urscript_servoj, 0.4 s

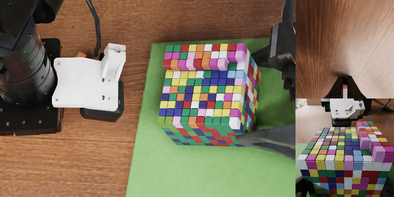R joints 15 135 48 58 -74 -28, 326 10 28, -2 99 -14, 100 2 0, 81. L joints -9 111 64 -49 -17 67, 304 253 14, -6 30 -95, -98 -22 0, 6. Camera 25 -203 698, 37 41 -83, 18 -91 -37
servoj([0.2688, 2.3527, 0.8351, 1.0104, -1.2923, -0.4958]) # right
rq_move(38) # right
servoj([-0.1629, 1.9459, 1.1217, -0.8554, -0.2931, 1.1759]) # left
rq_move(239) # left

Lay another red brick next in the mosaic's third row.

rq_move(44) # right
servoj([-0.1607, 1.8085, 1.1691, -0.9583, -0.2634, 1.1558]) # left
rq_move(246) # left
